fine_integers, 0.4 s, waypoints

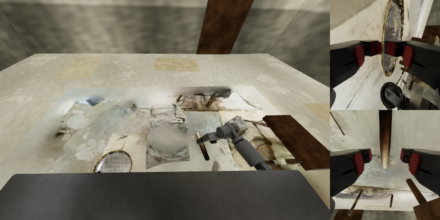R 590 -409 103, 27 4 -96, -14 99 0, 106. L 318 473 51, 63 -45 -63, 51 -37 78, 2. Base. Camera 137 -1 1061, 67 -3 -74, -2 -100 2
58979,-40852,10328,-1969,28556,333,10600,31778,47294,5130,20477,10482,5067,170,0,0,0

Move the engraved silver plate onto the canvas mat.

58770,-40813,8308,-1954,28578,346,10600,31683,48598,4450,20720,10577,5149,7,0,0,-9
